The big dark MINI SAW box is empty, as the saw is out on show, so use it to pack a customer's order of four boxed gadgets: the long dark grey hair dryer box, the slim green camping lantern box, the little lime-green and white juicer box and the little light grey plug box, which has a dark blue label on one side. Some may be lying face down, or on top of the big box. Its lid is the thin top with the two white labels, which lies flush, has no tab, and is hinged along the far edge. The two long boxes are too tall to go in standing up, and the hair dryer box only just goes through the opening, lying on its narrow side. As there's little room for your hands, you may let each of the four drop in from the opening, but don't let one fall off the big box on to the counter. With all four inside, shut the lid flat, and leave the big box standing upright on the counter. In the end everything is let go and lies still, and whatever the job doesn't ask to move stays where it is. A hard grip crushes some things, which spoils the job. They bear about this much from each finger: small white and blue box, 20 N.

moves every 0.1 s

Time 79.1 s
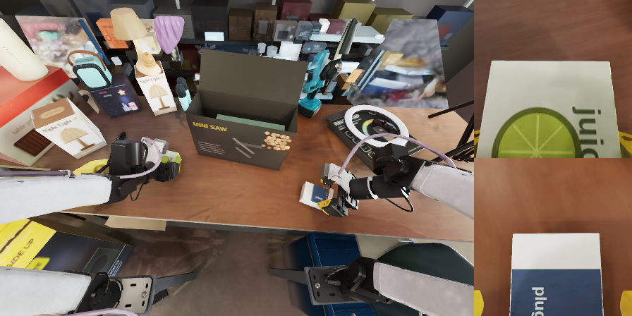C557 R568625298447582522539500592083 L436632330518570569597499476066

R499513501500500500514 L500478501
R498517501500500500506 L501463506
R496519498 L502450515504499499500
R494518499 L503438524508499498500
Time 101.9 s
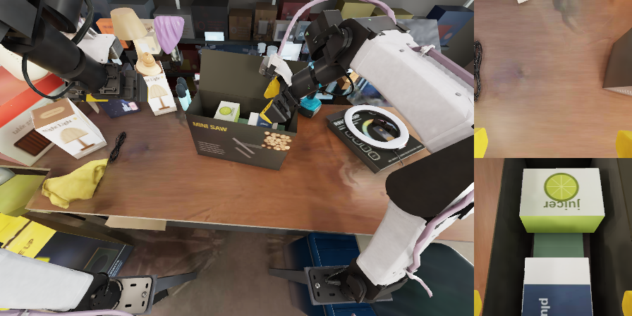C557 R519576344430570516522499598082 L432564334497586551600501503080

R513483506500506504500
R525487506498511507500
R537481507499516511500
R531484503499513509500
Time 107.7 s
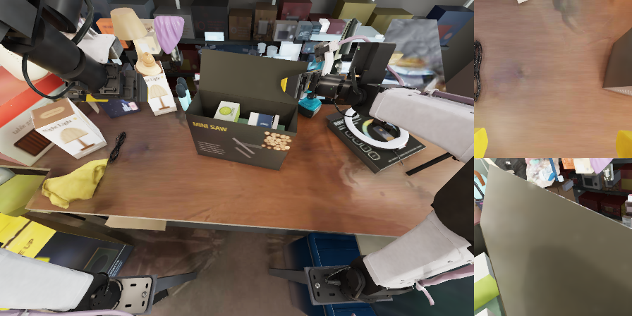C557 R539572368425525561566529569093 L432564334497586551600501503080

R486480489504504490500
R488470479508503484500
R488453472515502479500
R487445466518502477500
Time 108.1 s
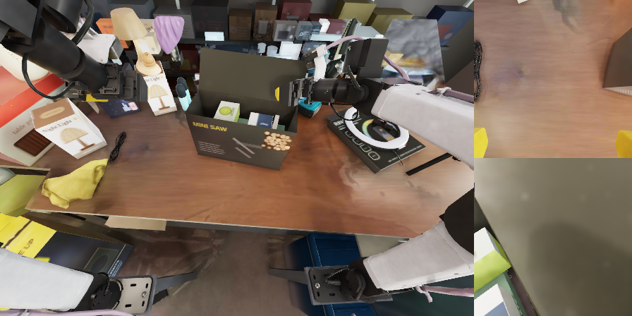C557 R536575361431541560571524566093 L432564334497586551600501503080

R485446464518502476500
R488453476516501483500
R487459475511503487500
R487468470504507489500
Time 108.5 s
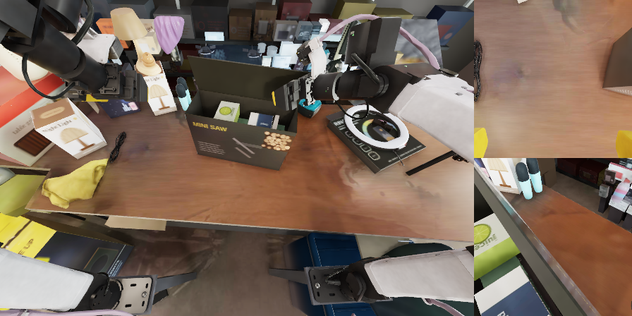C557 R532570351440551562575508566093 L432564334497586551600501503080

R489472473503507492500
R489474473503508493500
R491483471500510493500
R492485475500509495500
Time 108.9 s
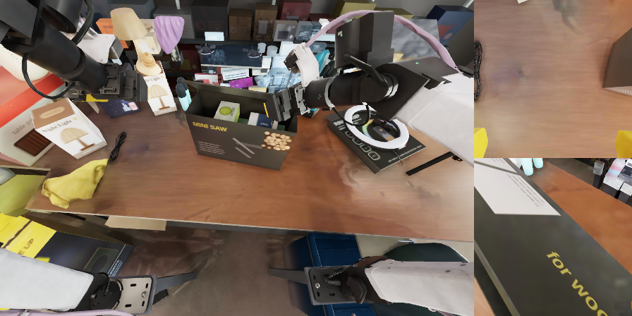C557 R528570342448560561578504563093 L432564334497586551600501503080

R493494477500510496500
R496506476497511495500
R497509479497509496500
R497513483496509495500
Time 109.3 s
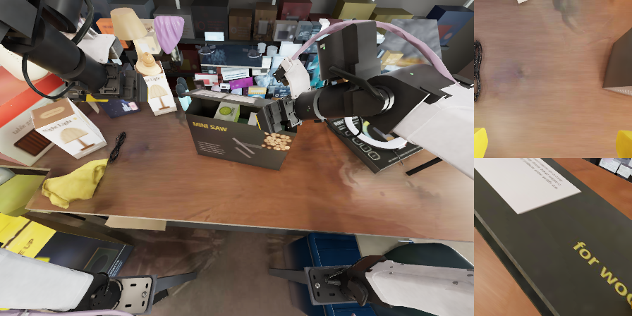C557 R524574333456567560582502558093 L432564334497586551600501503080

R498514486495510495500
R498509489496509496500
R499510493497508497500
R499512497497508497500
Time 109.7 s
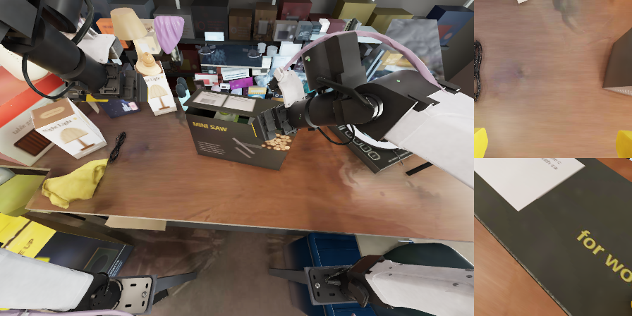C557 R523578330462572558585502553093 L432564334497586551600501503080

R499513497497506497500
R499514498497505497500
R499513498498504498500
R498512498499503498500
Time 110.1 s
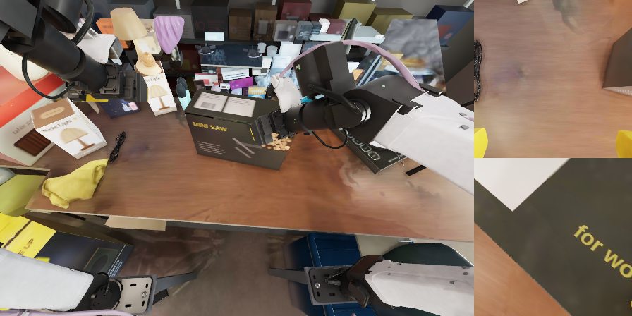C557 R523582330466575557587502549093 L432564334497586551600501503080

R498510499499503498500
R497509500
R497512499
R497515499
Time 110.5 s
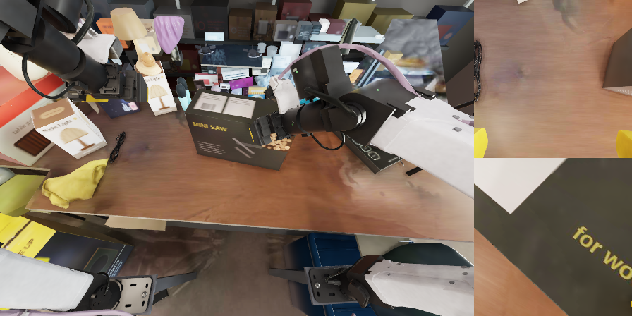C557 R523583330468574558588501547093 L432564334497586551600501503080

R498514497
R499514496497501498500
R499514496497501498500
R499514496497501498500
R499514495496501498500
R499514495496500498500
R499514495497500499500
R499514495497500499500
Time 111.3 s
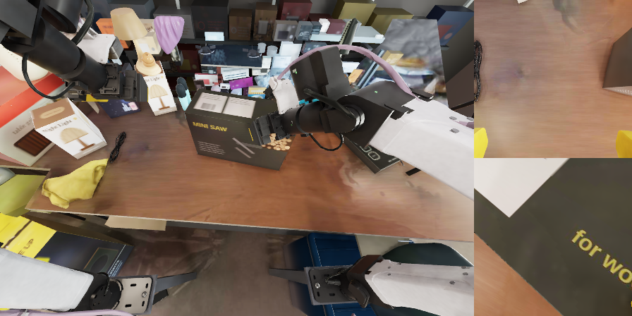C557 R523583331468574559588501547093 L432564334497586551600501503080

R499514495496501498500
R499514496496501498500
R499514496496501498500
R499504496496501498500
R499494495496501498500
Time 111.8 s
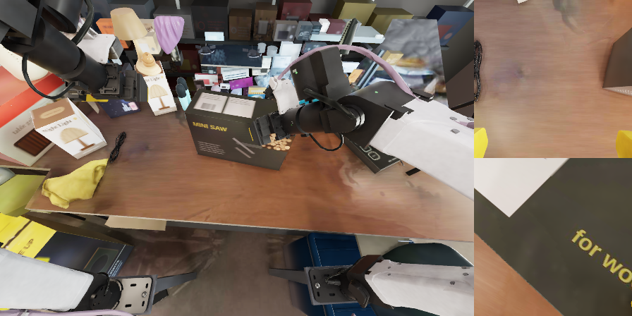C557 R523583331468574559588501547093 L432564334497586551600501503080

R501482495497501499500
R502471496
R511464493501505501500
R520458490502508502500
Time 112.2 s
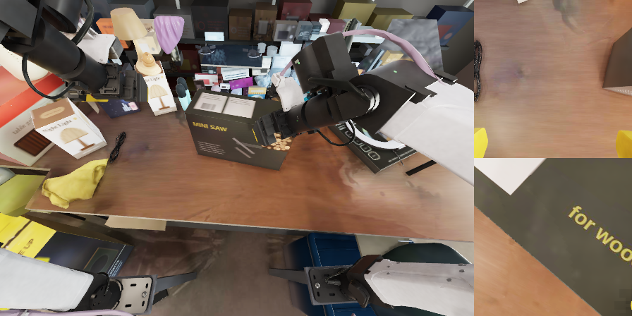C557 R525581327472580553589501547093 L432564334497586551600501503080

R528462484502511502500
R535461483505512503500
R538460483506513503500
R539465482505514502500
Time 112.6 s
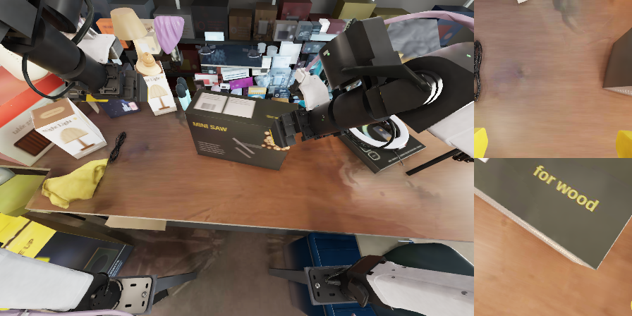C557 R535576319477584550592502538093 L432564334497586551600501503080

R539471482504514501500
R539472483505514501500
R539473482505514501500
R536476482505513500500
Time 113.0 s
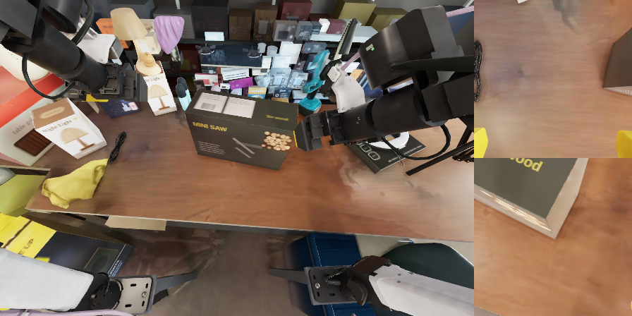C557 R547572313485585550597502526093 L432564334497586551600501503080

R531479485504511500500
R523482490504509500500
R520483492505507500500
R517482493505506500500
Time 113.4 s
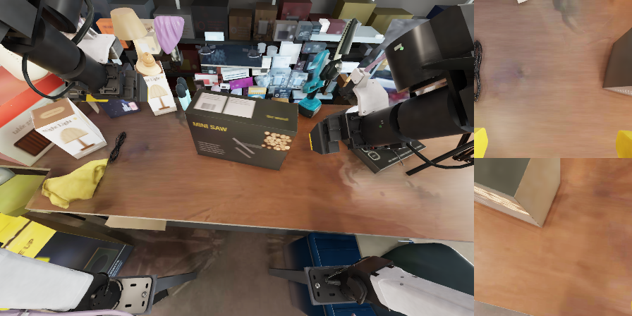C557 R555570308490587549599502517093 L432564334497586551600501503080

R517481492506506499500
R514482494506505500500
R513481496506505500500
R511482496506505500500
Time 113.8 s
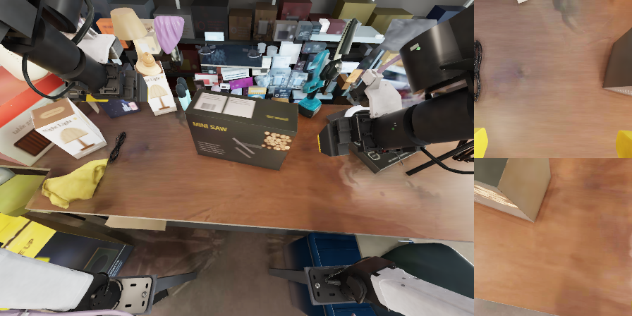C557 R559570306492587548599502513093 L432564334497586551600501503080

R510482496506504500500
R511482496506504500500
R512482496507505499500
R509482497507503500500
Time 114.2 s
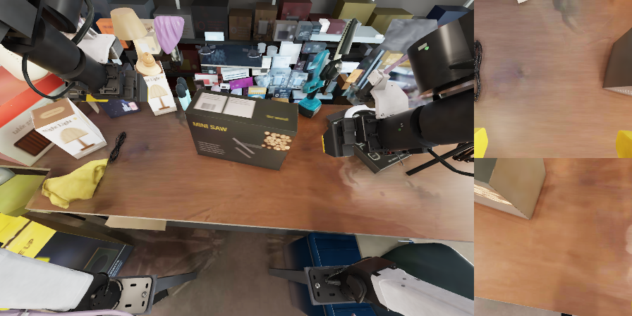C557 R561569305493588548599502511093 L432564334497586551600501503080

R507483498507503500500
R506484499506502500500
R504485499506502499500
R504485499506502499500
R504484500506502500500
R504484500506502500500
R504484500506502500500
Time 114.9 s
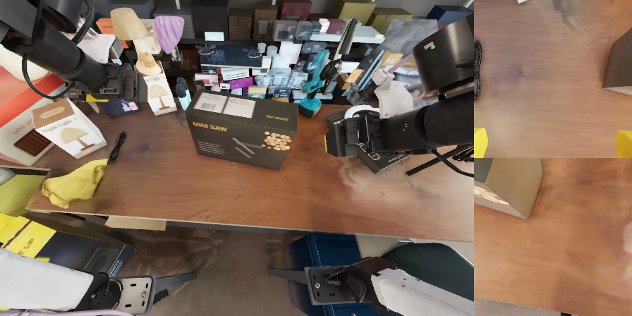C557 R562569304494587548600501510093 L432564334497586551600501503080

R503485500506502500500
R503485500506502500500
R504485500506502500500
R503485500506501500500
R503485500506501500500
R503485500506501500500
R503485500506501500500
R503485500506501500500
R503487500505501499500
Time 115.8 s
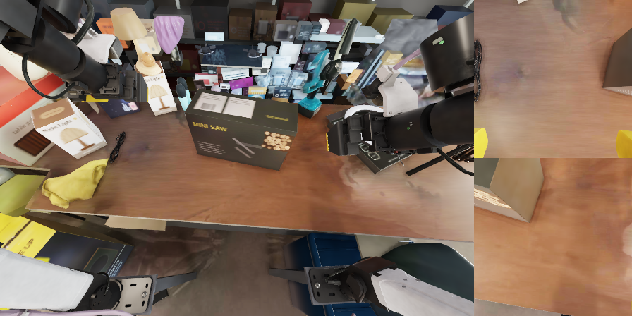C557 R562567304494586550600502509093 L432564334497586551600501503080

R503492500504501499500
R503497500
hold
hold
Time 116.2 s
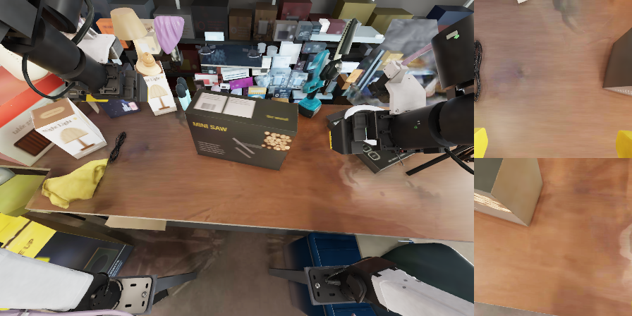C557 R562565304494585553600501509093 L432564334497586551600501503080

hold
hold
hold
hold
hold
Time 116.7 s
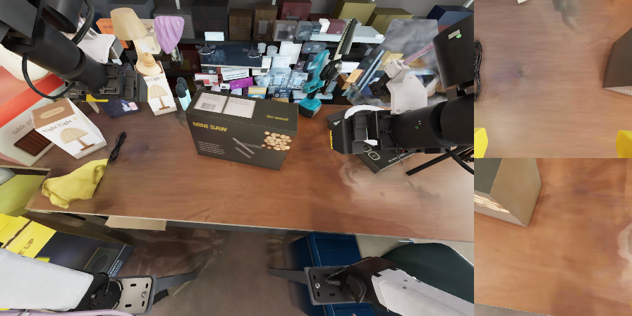C557 R562565304495585553600501509093 L432564334497586551600501503080

hold
hold
hold
hold
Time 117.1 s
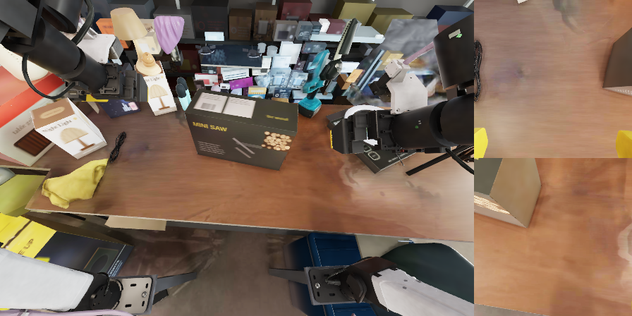C557 R562565304495584553600501508093 L432564334497586551600501503080

hold
hold
hold
hold
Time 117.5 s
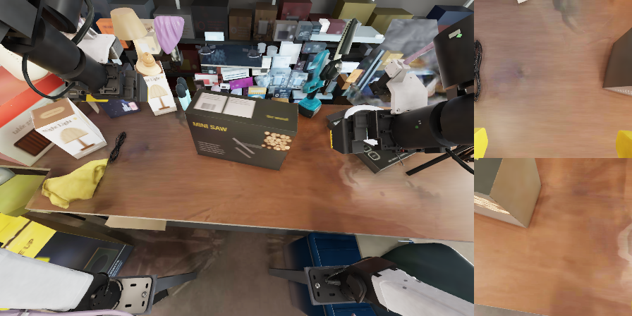C557 R562565304495584553600501508093 L432564334497586551600501503080

done
